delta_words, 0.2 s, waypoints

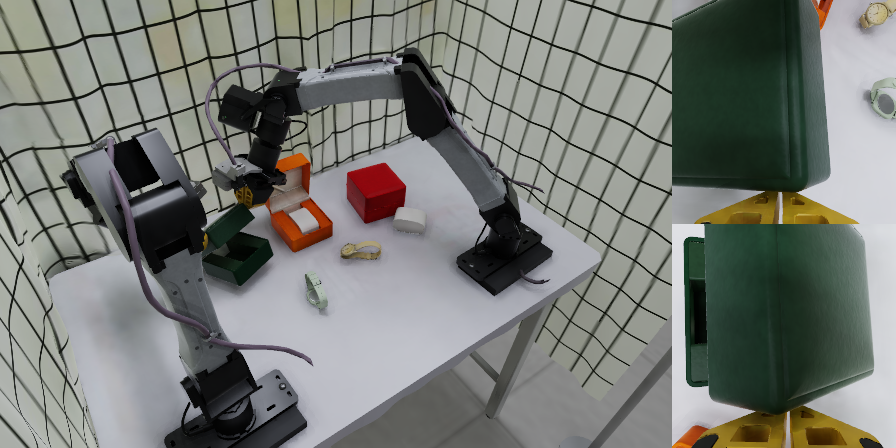R -177 627 739, -36 87 -33, -79 -10 60, 0. L -248 628 633, 59 73 34, 75 -35 -56, 0. Camera 750, 0 68 74, 100 0 0

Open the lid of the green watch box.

R left 6 up 7 near 6 tipnear 4 ccw 1 tipleft 1 L left 7 up 8 away 10 tipaway 2 tipright 2
